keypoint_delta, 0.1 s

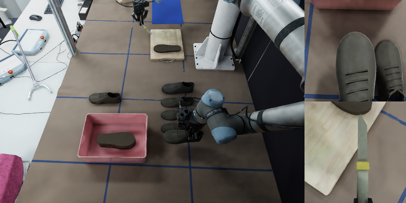R -85 933 1361, 13 97 -22, -86 0 -51, 17. L 171 922 449, -17 99 1, 0 -1 100, 44. Camera 1031, 0 82 57, 100 1 0

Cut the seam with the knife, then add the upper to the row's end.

R500500500485500492514500509 L500501500500500461500500537
